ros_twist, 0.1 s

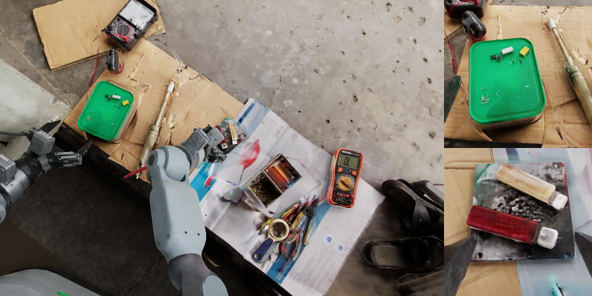R 580 -111 32, 50 -23 -83, -41 -91 1, 77. L 418 224 232, 81 -10 -58, -13 -99 0, 101. Camera 361 -217 1198, 17 8 -98, 41 -91 0

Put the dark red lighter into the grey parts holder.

right_twist: {linear: {x: -0.022, y: 0.003, z: 0.024}, angular: {x: 0.03, y: 0.05, z: 0.03}}
right_gripper: {position: 0.037}
left_twist: {linear: {x: 0.000, y: 0.000, z: 0.000}, angular: {x: 0.00, y: 0.00, z: 0.00}}
left_gripper: {position: 0.101}
